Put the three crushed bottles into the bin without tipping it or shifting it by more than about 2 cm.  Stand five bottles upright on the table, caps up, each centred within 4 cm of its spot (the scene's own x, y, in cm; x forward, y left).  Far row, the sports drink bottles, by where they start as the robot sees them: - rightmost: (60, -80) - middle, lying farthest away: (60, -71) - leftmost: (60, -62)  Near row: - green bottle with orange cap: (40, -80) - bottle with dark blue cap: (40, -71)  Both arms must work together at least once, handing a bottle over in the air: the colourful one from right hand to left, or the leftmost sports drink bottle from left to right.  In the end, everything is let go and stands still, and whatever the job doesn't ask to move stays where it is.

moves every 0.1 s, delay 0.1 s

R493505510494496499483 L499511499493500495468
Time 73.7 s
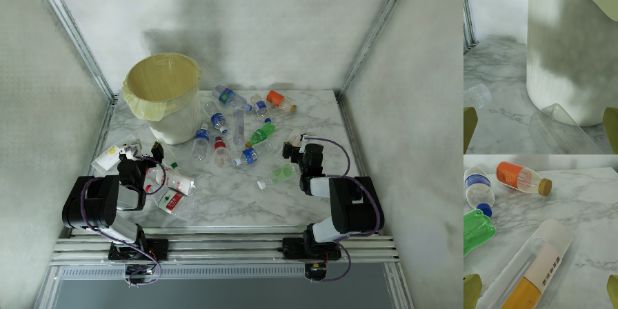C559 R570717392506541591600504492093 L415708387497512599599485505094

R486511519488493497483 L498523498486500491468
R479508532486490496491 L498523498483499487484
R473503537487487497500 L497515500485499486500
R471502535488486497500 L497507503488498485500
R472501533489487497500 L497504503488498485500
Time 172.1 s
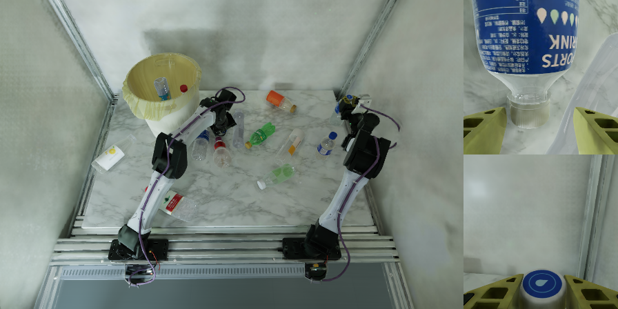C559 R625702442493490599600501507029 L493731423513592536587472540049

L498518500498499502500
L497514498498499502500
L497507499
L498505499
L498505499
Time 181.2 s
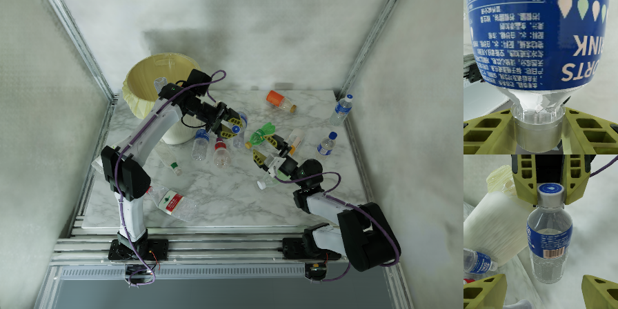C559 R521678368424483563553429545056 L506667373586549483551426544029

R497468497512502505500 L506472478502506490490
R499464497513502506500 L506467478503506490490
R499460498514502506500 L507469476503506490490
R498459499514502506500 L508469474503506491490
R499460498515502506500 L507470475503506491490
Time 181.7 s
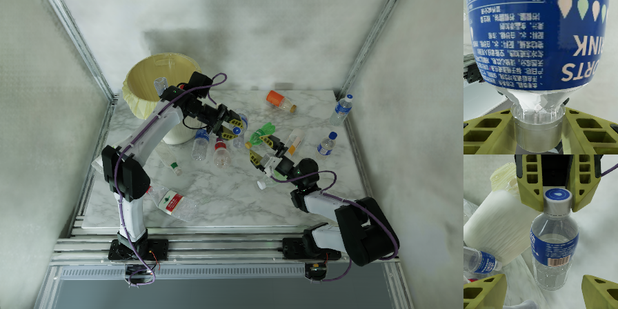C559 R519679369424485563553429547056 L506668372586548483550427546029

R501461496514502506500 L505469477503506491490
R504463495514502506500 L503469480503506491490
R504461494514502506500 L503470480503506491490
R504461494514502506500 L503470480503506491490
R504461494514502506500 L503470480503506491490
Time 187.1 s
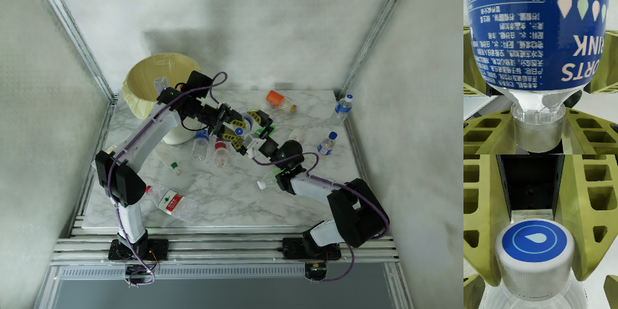C559 R506663379426474562557426537088 L508660367589541480546421541029

R498507507498502500500
R499505506
R500500503
R500498501
R500498500
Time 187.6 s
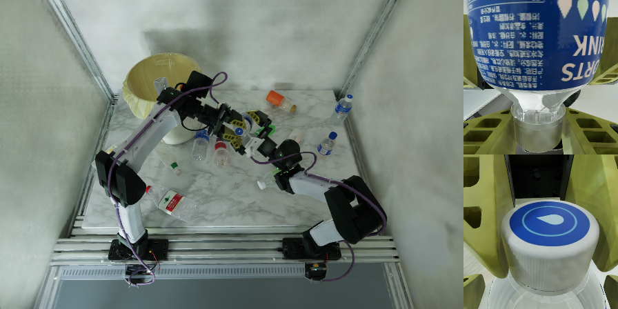C559 R506666380427476564557427537088 L508660367589541480546421541029

hold
hold
R500498499
R500498499
R500497499
R500498499
R500498499
R500498499
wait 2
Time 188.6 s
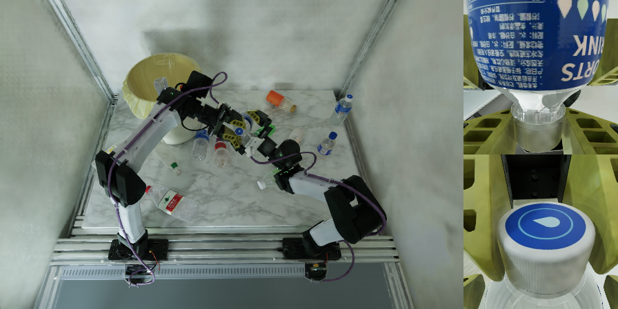C559 R506665380427476564557427537088 L508660367589541480546421541029

hold
R500500500500500500460
R500500500500500500460
R500500500500500500460
R500500500500500500460
R500500500500500500460
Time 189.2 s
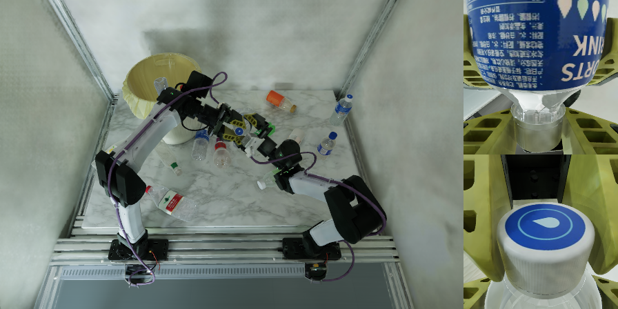C559 R506665381427476564557427537060 L508660367589541480546421541029

R500500500500500500460
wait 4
L500500500500500500540
L500500500500500500540
L500500500500500500540
L500500500500500500516
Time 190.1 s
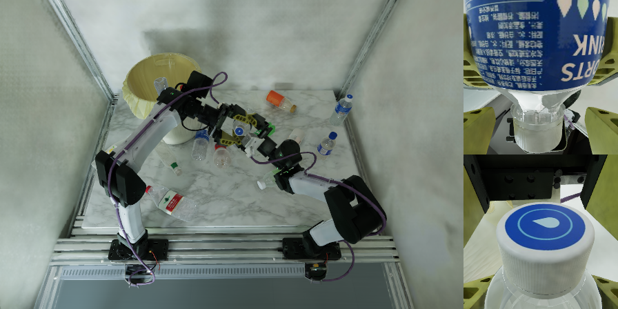C559 R506665380427476564557427537060 L508660366589541480546421541071

L500500500500500500511
hold
hold
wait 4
L487499497498501502500
L474497495497502503500
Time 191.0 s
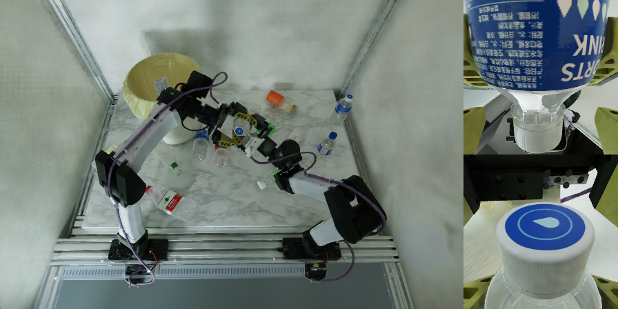C559 R506665380427476564557427537060 L508660366589542479546421541082

L462491498499501503500
L455483505501500501500
L463483504
L469501498505503505500
L472519491508504510500
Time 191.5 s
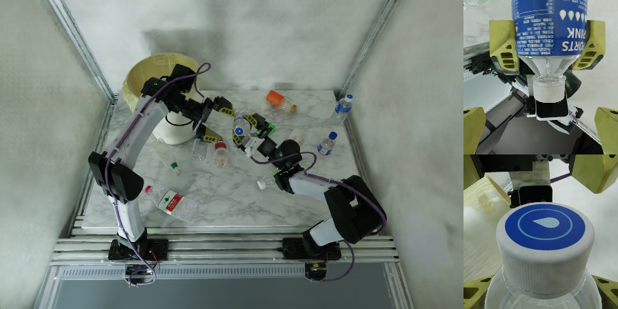C559 R506665380427476564557427537060 L494657369587547483550421535082

L478519492507504510500
R505502507496503502490 L481521494507501510500
R510504515492507504490 L484514496509500509500
R520505527488512507490 L485516495510500509500
R527508536484517509490 L487511497513500508500
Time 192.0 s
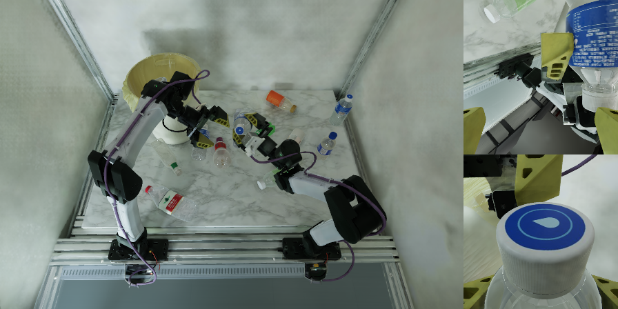C559 R507664382430475567561429537060 L490668368580558482560426530082

R525511532485515507490 L490502497512500505500
R528516534484516507490 L490502498512500505500
R531518536483517508490 L490504499513500505500
R527517532485515507490 L491504498511500504500
R531517532485516508490 L492505499512501505500
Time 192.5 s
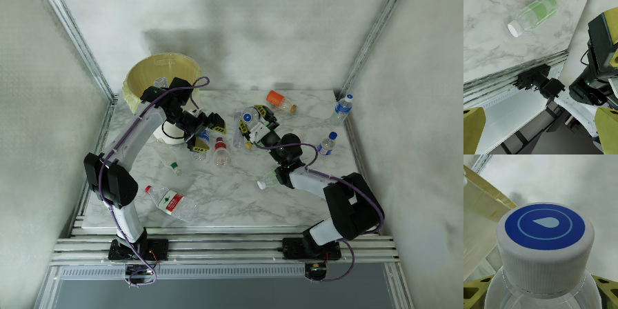C559 R517666394448479583575442533060 L486675368574566488567429523082

R533518533484517508490 L493506499513501505500
R528516527487514507490 L494503498511501504500
R531517529487515507490 L494504498511501505500
R533520529486516508490 L494505500512501505500
R529518526488514507490 L495503498511501504500
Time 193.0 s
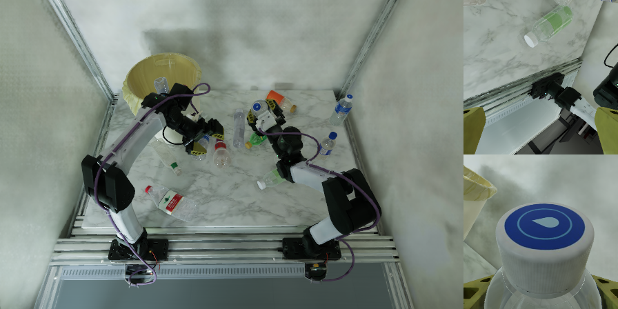C559 R525669403463485592584452526060 L485681367570571492571432517082

R533519526488516508490 L495505499511501505500
R535521527487517508490 L495506500512501505500
R532519524489515507490 L495503500511501505500
R535520525489516508490 L494505501512501505500
R537522526488517508490 L494506502513501505500
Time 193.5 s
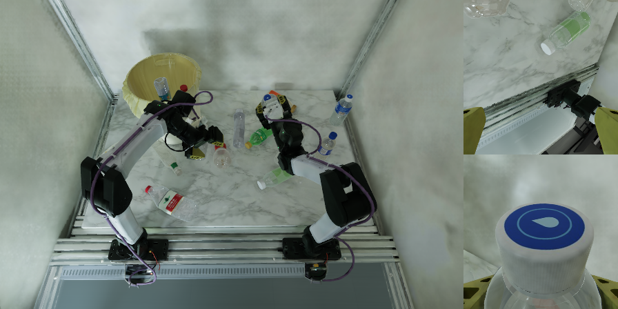C559 R536672412481491598591462515060 L483687367564576496576436510082

R533520523489515507490 L494504501511501505500
R536521523489516508490 L494504503512501505500
R539524523489517509490 L494506504513501505500
R534522520490515508490 L494505503511501505500
R537525520490516508490 L494505504512501505500
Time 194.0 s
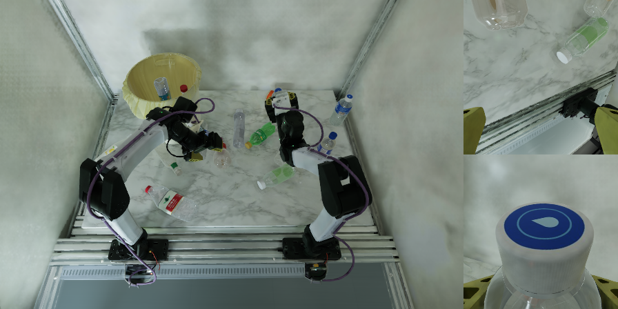C559 R547677421500499600596472500060 L481695366558581501581442504082

R539525520491517509490 L493505507513501505500
R535523518492516508490 L493504505512501505500
R538525518491517508490 L492504507512500505500
R539527518491518509490 L492504509513500505500
R535524516492516508490 L492502508512500504500
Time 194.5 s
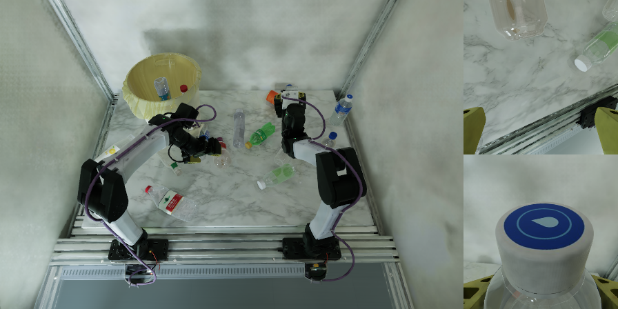C559 R559682428517506598597481484060 L479701368553585506585447498082

R538528515492517508490 L491502509513500505500
R540531515491518509490 L490503511513500505500
R536529513492517508490 L491501510512500505500
R539531513492518508490 L490501512513500505500
R540534511492519508490 L488501515514499505500
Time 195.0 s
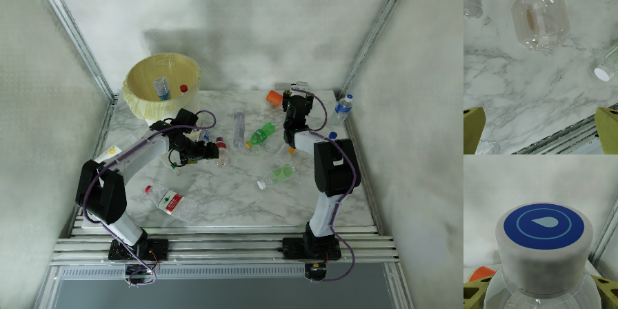C559 R570688435535514593594489467060 L476707369547587513588454493082

R536531510492517507490 L488499514512499505500
R540533508492518507490 L486498517513498505500
R542534508493520507490 L485497520514498505500
R538531506494518506490 L485498517512498504500
R542531505495519506490 L482497520513497505500
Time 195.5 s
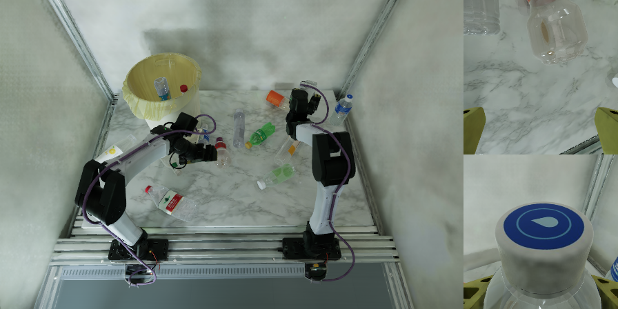C559 R583696441551520584586496449060 L473712372542589519591460488082

R545530503495521506490 L479496524514496505500
R539525502496518505490 L481494522513496505500
R542527501497519505490 L480494523513495505500
R541529499498518504490 L481494524513495505500
R538529500498517504490 L481495523512495505500
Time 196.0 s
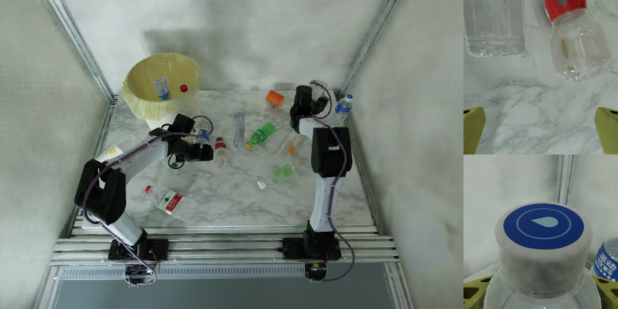C559 R595701445565522573574503433060 L468715377537589528593466486082

R531534497497513503490 L481497523512495505500
R522533495496510501490 L483500523511496504500
R514532495496507501490 L484502522510496504500
R511525497497505500490 L486500520508496503500
R510519497498504500490 L490503516506496503500
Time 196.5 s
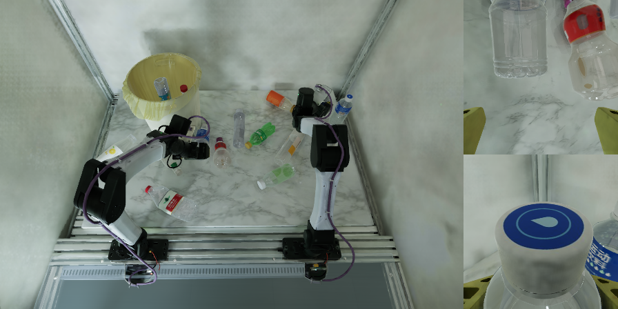C559 R601710445571525566567503426060 L464716382533587537594471485082

R510514497499504500490 L492506513504496503500
R509514497499504500490 L493510510502497503500
R509516496499504500490 L493511509501497502500
R509515496499503500490 L494508509501497502500
R509515496498503500490 L494506509502497502500
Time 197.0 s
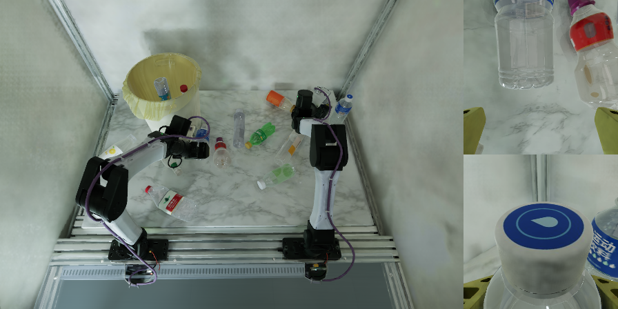C559 R601713445571525566567504426060 L464719383532587537595472486082

R509516496498503500490 L494506509502497502500
R509517495498503500490 L494505508502497502500
R509516495498503500490 L494504507502497502500
R509515495497503500490 L494503507502497502500
R509514495497503500490 L494502507502497502500
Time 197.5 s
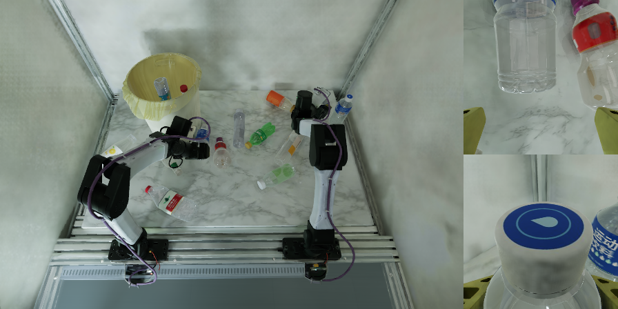C559 R601713445571525566567504426060 L464720384531587538595472486082

R509514494497503500490 L494501506501497502500
R508513495497503500490 L494502506501497502500
R506509495498502499490 L494501505501497501500
R502507497 L495499505
R500506497 L497498504
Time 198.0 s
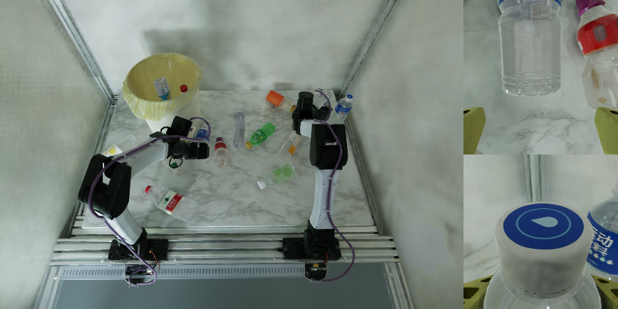C559 R604715445573525564565504424060 L463721385530587539596473487082

R500506498 L498499502
R499505498
R499505498
R500505498
R499504499
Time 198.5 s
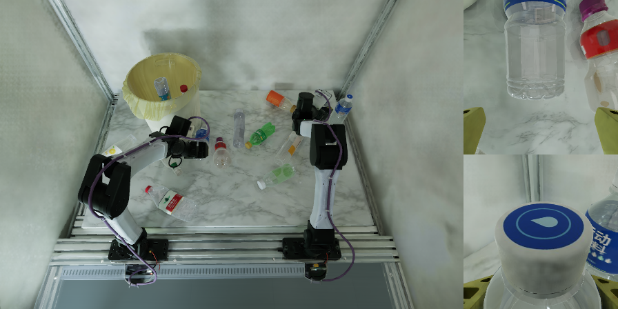C559 R604715444573524564565504424060 L463721386529587539596474488082

R499504499
R499504499
R499504499
R499504499
R499504499
R499504499
R500504499
R500504499
R500503499
R499503499
R500503499
R500503499 L502508509502500504500
R500503499 L504517517503499508500
R499503499 L504516517503499507500
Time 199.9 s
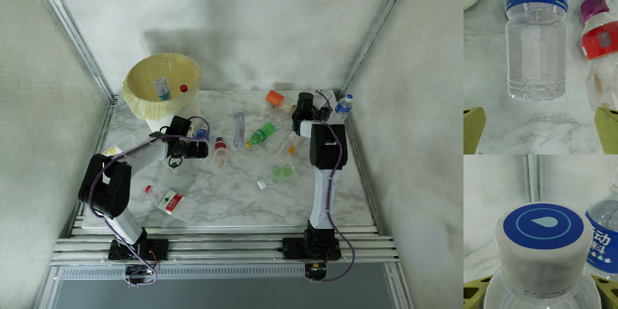C559 R604715444573524564565503424060 L462724387527588539596476489082

R500503499 L505514518504499506500
R500503499 L510507518506501503500
R500503499 L513506519506501502500
R500503499 L512504515505502501500
R500503499 L511502513504502501500
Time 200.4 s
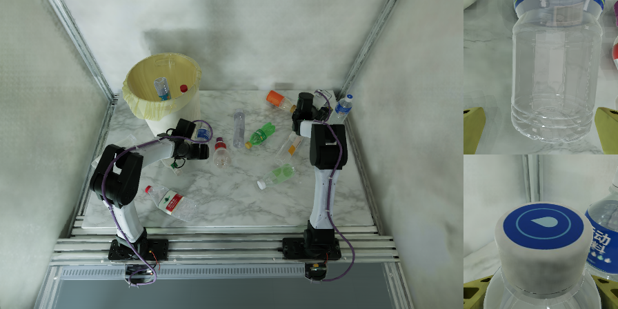C559 R604715444573524564565503424060 L462732390521589539598481491082

R499503499 L510501511504502501500
R500503499 L510502510503502501500
R500503499 L510503509502502501500
R500503499 L510502509502502501500
R500503499 L510501509503502501500
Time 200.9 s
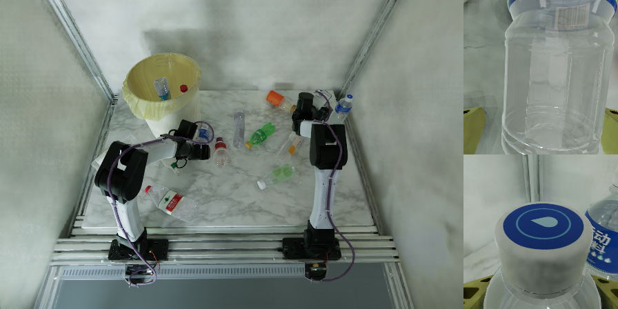C559 R604715444573524564565503424060 L463736392521590539598481491082

R500503499 L510502508503502501500
R500503499 L509501507503502501500
R500503499 L509499506502502501500
R500503500 L508497506502502501500
R500503499 L508496505502502501500
